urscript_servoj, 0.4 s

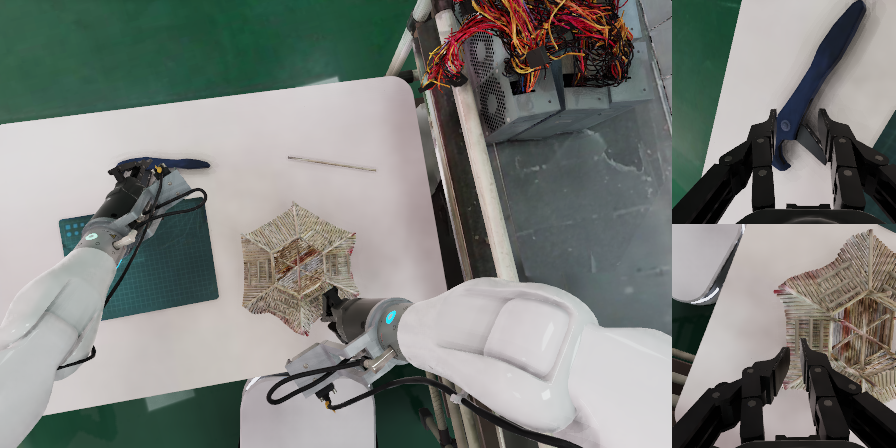R joints 109 -72 -96 76 -80 -72 21, 344 -34 206, -12 25 -96, 84 55 4, 10. L joints -78 61 89 -52 144 31 -83, 615 304 62, 59 5 -81, -71 -44 -54, 34. Camera 452 1 865, 7 -7 -100, -1 -100 7
servoj([1.8959, -1.2515, -1.6792, 1.3249, -1.3885, -1.2549, 0.3656]) # right
rq_move(230) # right
servoj([-1.3615, 1.0600, 1.5530, -0.9038, 2.5192, 0.5394, -1.4554]) # left
rq_move(166) # left

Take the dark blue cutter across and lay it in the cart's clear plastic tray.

rq_move(232) # right
servoj([-1.2785, 0.9853, 1.4048, -0.9508, 2.5594, 0.4998, -1.6730]) # left
rq_move(165) # left
